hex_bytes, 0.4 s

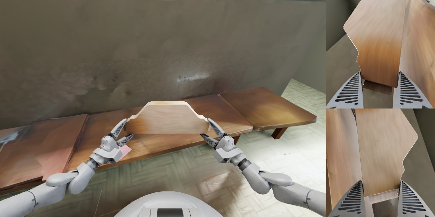R 243 536 551, -48 -8 87, 23 -97 4, 98. L -201 537 552, 48 -8 87, 23 97 -4, 99. Base. Camera 675, 0 59 81, 100 0 0

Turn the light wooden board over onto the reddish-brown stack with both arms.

8008008008008008004468008008008008008004477CC8F0821
